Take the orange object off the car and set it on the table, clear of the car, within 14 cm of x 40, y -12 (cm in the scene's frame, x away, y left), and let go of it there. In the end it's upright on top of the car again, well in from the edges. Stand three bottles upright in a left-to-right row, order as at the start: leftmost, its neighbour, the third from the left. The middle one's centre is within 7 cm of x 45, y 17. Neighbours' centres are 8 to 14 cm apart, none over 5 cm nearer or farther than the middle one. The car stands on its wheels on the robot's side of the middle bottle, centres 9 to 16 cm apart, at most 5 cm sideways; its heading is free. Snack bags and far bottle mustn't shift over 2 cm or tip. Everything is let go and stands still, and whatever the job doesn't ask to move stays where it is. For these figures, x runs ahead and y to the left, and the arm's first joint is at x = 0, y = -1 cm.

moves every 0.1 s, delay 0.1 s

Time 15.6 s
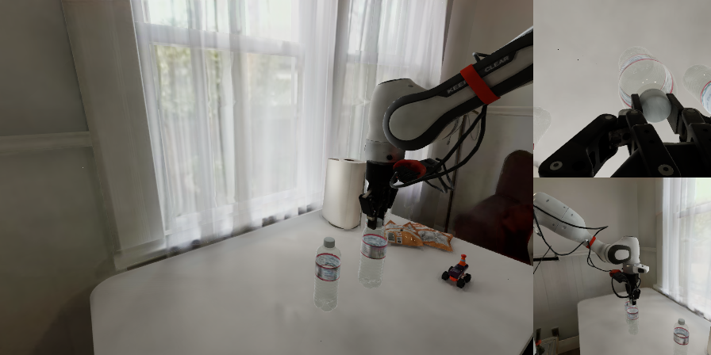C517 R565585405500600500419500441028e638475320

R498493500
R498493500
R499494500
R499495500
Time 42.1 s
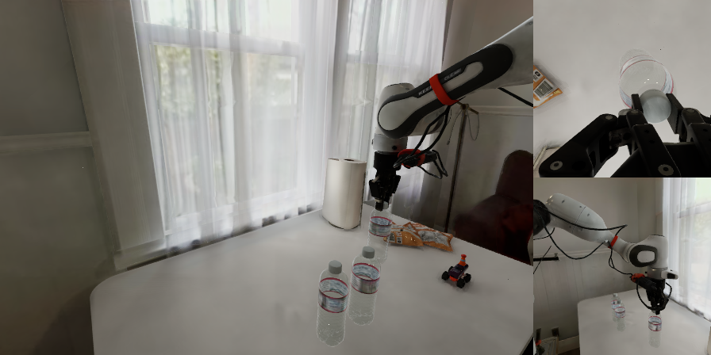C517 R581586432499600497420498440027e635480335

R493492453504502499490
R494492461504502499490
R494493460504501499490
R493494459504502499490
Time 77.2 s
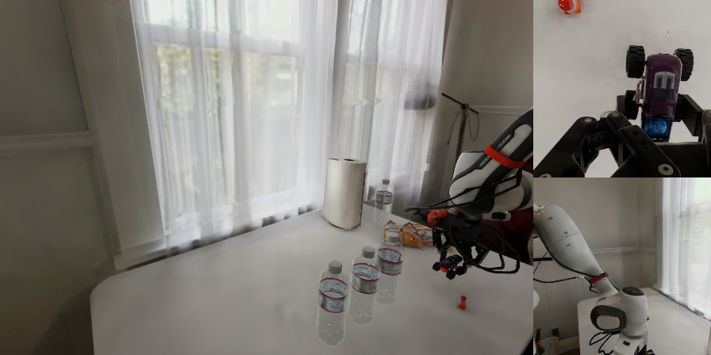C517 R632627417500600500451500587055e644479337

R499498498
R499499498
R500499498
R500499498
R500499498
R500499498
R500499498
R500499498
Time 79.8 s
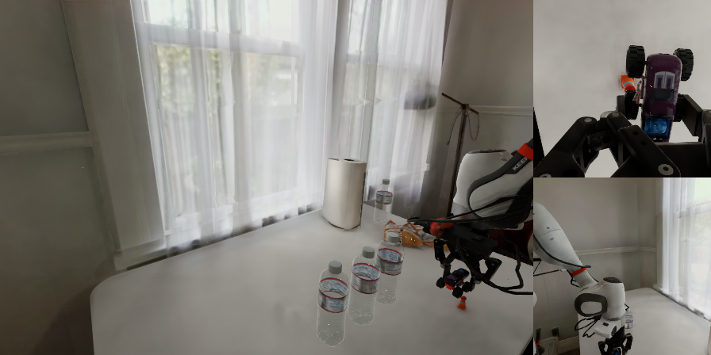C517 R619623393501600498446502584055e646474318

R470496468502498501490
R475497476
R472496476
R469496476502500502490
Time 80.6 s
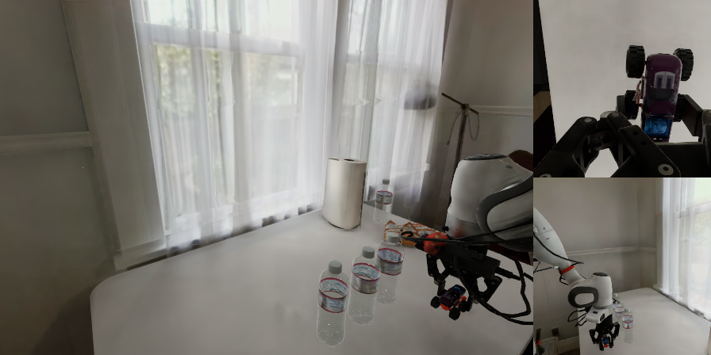C517 R604622377503600499441502581055e647474308

R459497477501499502490
R467497483
R465499483500499502490
R462502483
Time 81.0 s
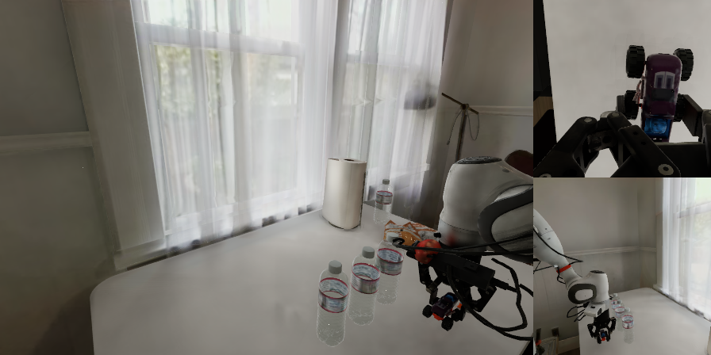C517 R596622371503600500439502579055e646474307

R458503481500500502490
R455512482500500502490
R457519484
R461524488499500503490
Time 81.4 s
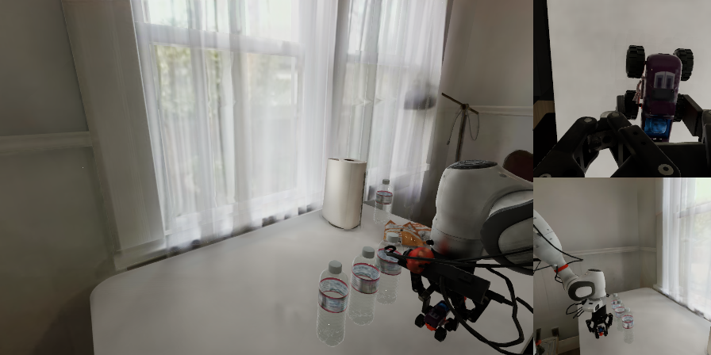C517 R586623363503600501438501578055e643474308

R469527493498500503490
R475527498
R480524501
R482521502
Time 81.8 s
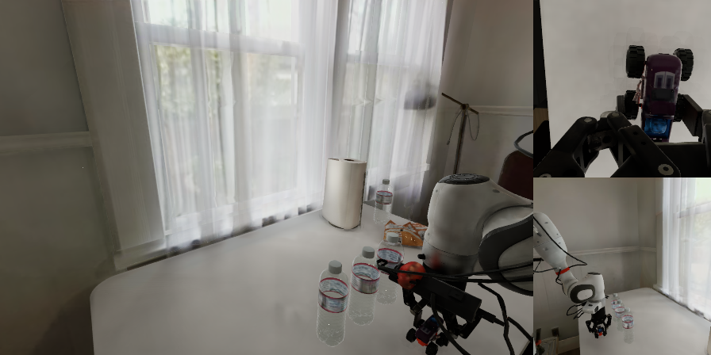C517 R582629360502600500437501578055e638475313

R483516503
R485515504
R486514505
R487514505
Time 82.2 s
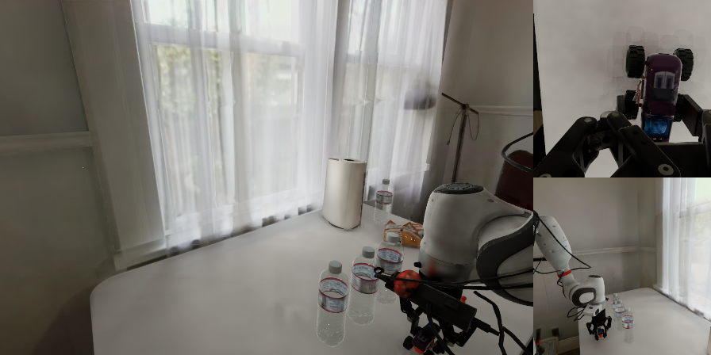C517 R581632360502600500437501578055e635476318

R488515506
R488513506
R489511507
R489508507
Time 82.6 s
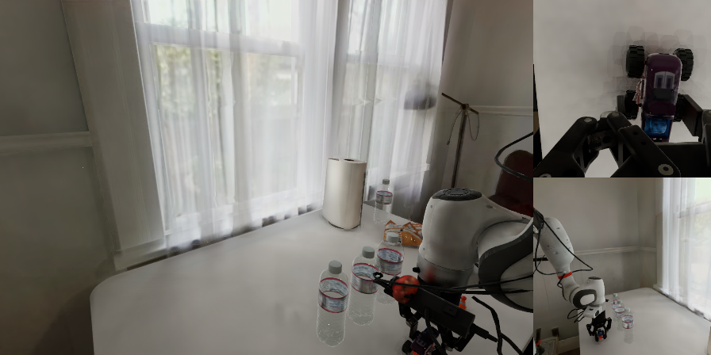C517 R580635359502600500437501578055e633476320

R489506507
R489505507
R489505507
R490505507
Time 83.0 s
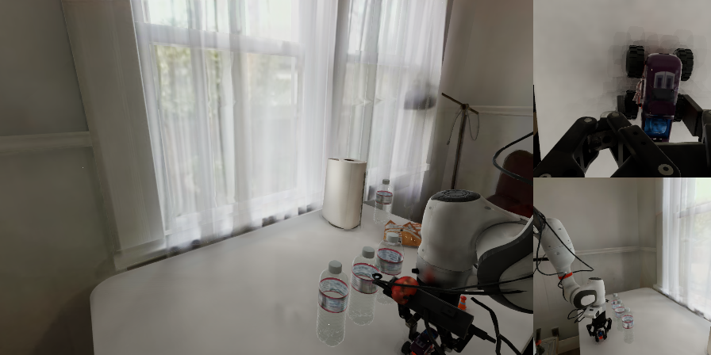C517 R580635360502600500437501578055e633477321

R492505505
R493505504
R493504504
R493503504
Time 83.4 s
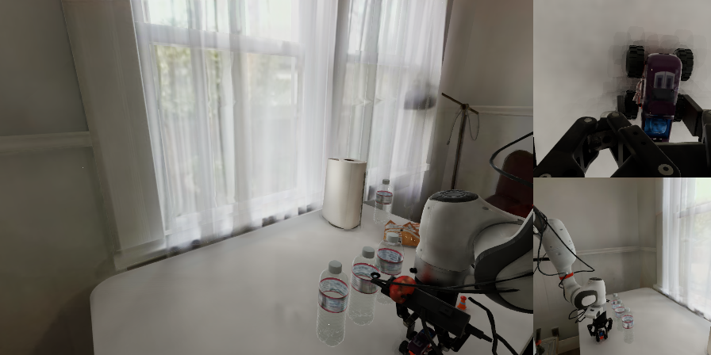C517 R579635360501600500437501578055e632477322

R493503504
R494503504
R494503503
R494503503
R494503503
R494503503
R494503503
R495503503
R496503502
R497502500
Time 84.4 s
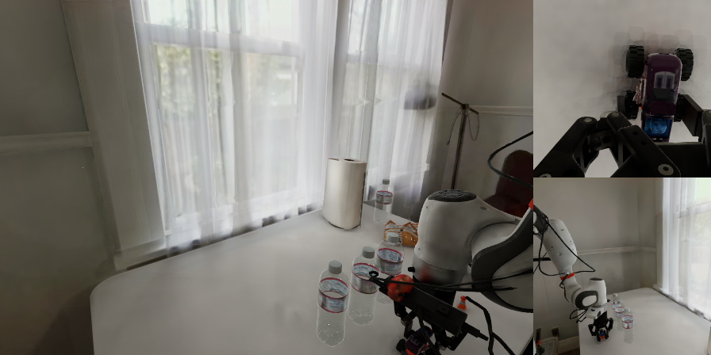C517 R578635361500600500438500578055e632477323

R498503499
R498503498
R498503498
R499502498500500500520
R499502498500500500519
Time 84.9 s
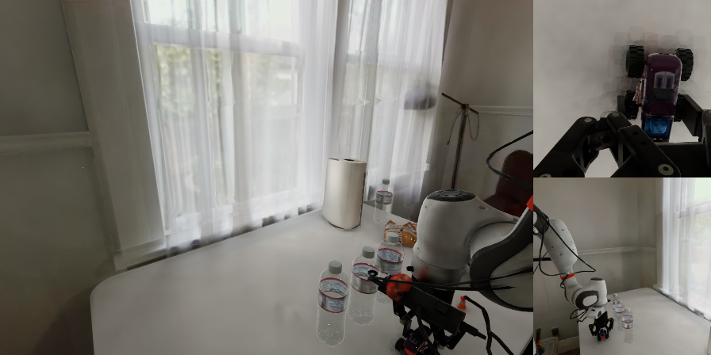C517 R578635362500600500438500578055e631477323

R499503498500500500520
R499502498499500500512
R499502498
hold
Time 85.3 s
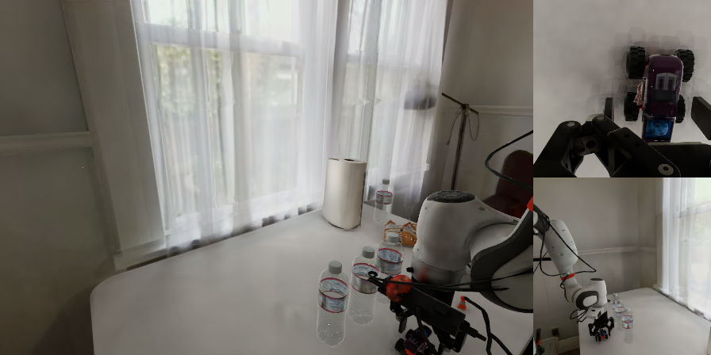C517 R578636362500600500438500578073e631477324

hold
hold
hold
hold
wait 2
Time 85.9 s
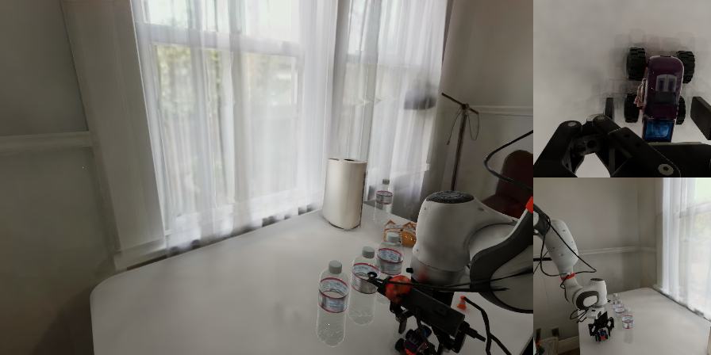C517 R578636361500600500438501578073e631477324

R500488500
R501476501
R514468509
R527462516
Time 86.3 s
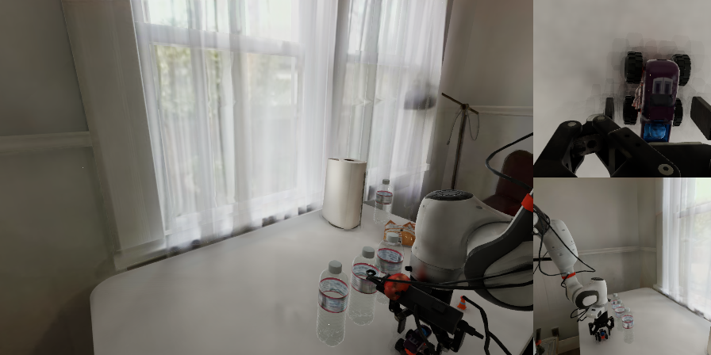C517 R577634362499600498439501579073e633477322

R539466522501499499464
R547473524501500499464
R552480523500501499468
R541487514499500499477
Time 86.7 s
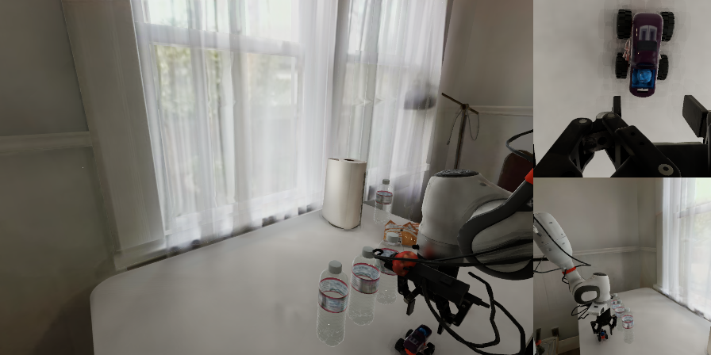C517 R586626370500600499439501579051e639475315

R540490513499501499487
R539491514498501499500
R544492517497501499500
R536492513
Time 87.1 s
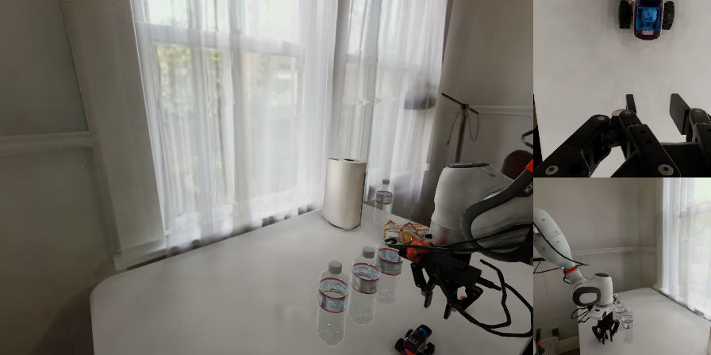C517 R597625376500600497441503581038e642474314

R537493514498501499500
R537493516498501499500
R541492519497501499500
R534492516
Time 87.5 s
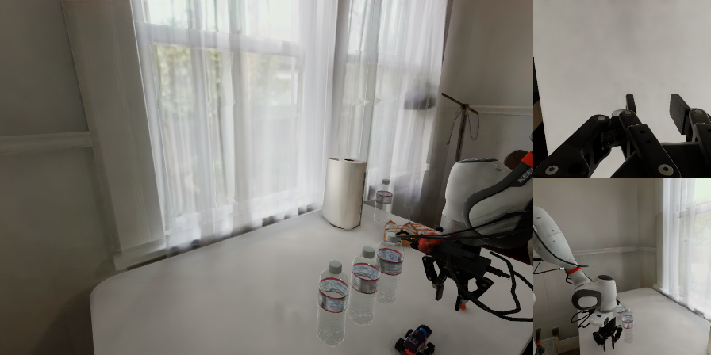C517 R605625381500600495443504582038e644474315

R532493516
R528495514498499499500
R526496512
R524497511
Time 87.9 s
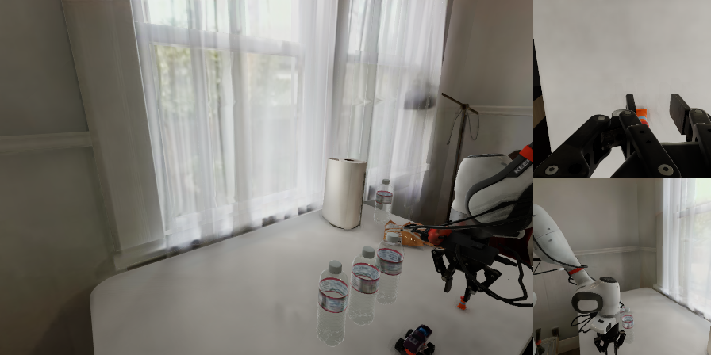C517 R614624387499600494445504583038e645474316

R521499509498499498500
R518500507498499498500
R515502505498498498500
R513504504498498498500
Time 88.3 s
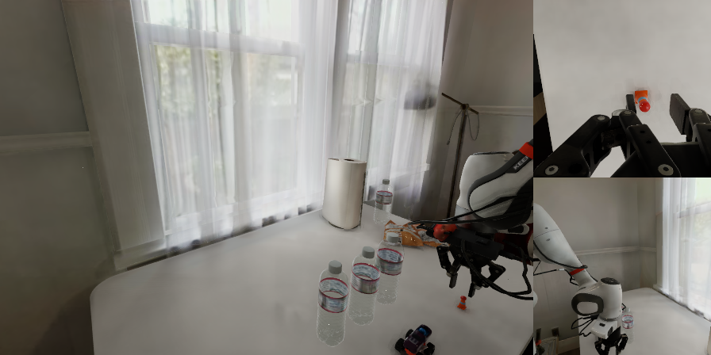C517 R618624389499600494446505584038e646474317

R512505504498498498500
R512506504498498498500
R512506504
R510505504
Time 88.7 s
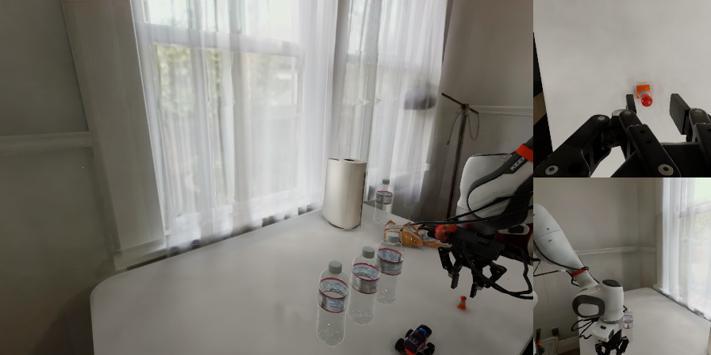C517 R620625390499600492446506584038e646475319

R508503503
R507501503
R506500502
R506500502
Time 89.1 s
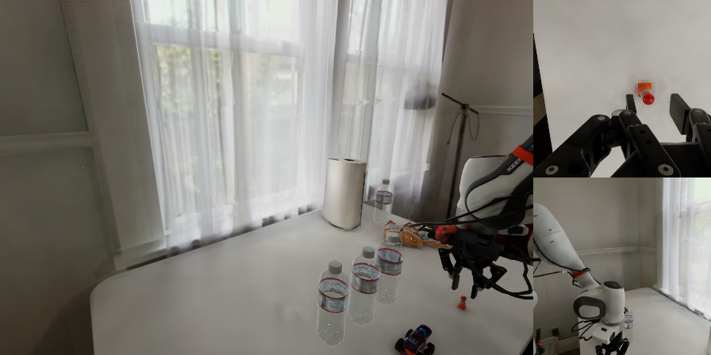C517 R621626391500600491446507584038e645475321

R506500502
R506500502
R506500502
R506500502
R505500501
R503500501
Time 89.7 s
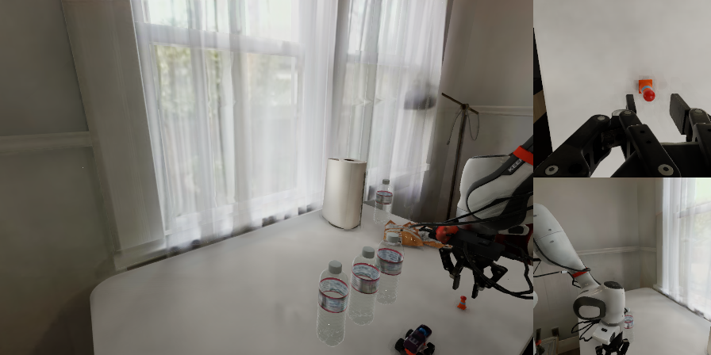C517 R622626391500600492445507583038e646475321

hold
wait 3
R499507499
R498515499
R498522499
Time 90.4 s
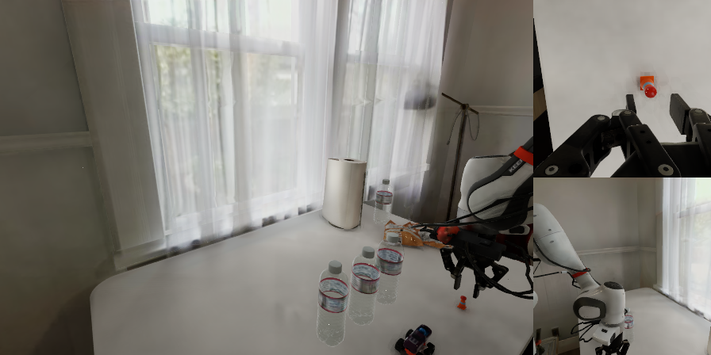C517 R623627391501600492444507583038e645475323

R498526499500499500500
R498521499
R498513499
R497506500
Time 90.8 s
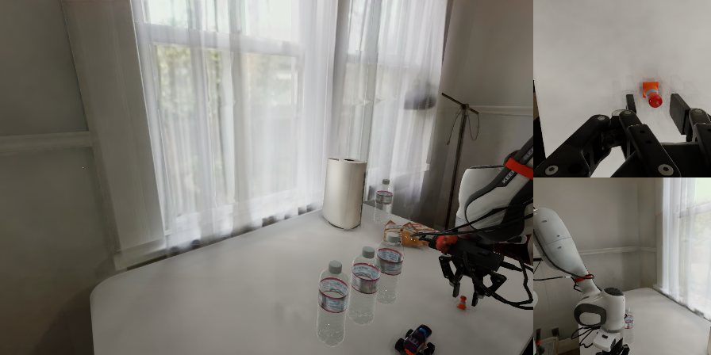C517 R623634391501600491444508582038e643476328

R497501501
R497499501501500501462
R497499501501500501462
R497499501501500501466
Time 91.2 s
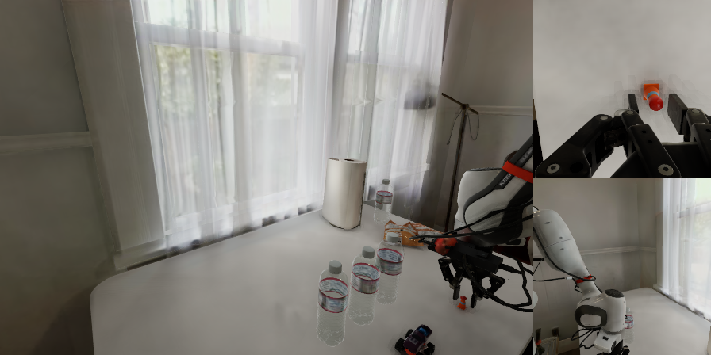C517 R623634391501600491443508582025e643477329

R497499500501500501475
R497499500501500501485
R497499500501501501488
R497499500501501501488
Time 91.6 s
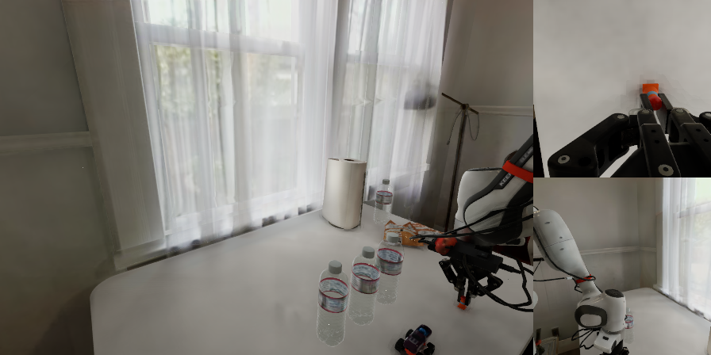C517 R623634391501600491443508582012e643477329

R498499500500501501488
R498499499
R497499499
R497500499
R497500499
R495490498
R494480497
R483474489
R473469481
R471472478
R466475472502502501490
